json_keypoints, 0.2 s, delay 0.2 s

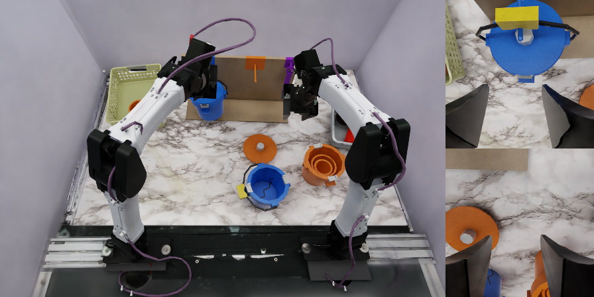R 421 -214 139, 37 1 -93, -3 -100 -3, 59. L 461 114 224, 72 -2 -69, -7 -100 -4, 65. Camera -109 44 852, 49 -1 -87, -1 -100 0
{"right": {"points": [376.2, -215.2, 250.8, 422.3, -174.3, 140.4, 419.6, -253.4, 138.4]}, "left": {"points": [374.6, 116.8, 307.2, 458.2, 71.3, 222.5, 464.2, 156.5, 225.8]}}

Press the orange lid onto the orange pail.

{"right": {"points": [352.7, -156.1, 223.7, 394.8, -124.3, 109.0, 376.8, -200.6, 108.1]}, "left": {"points": [346.3, 120.2, 326.3, 434.1, 71.3, 247.9, 440.4, 156.7, 248.5]}}
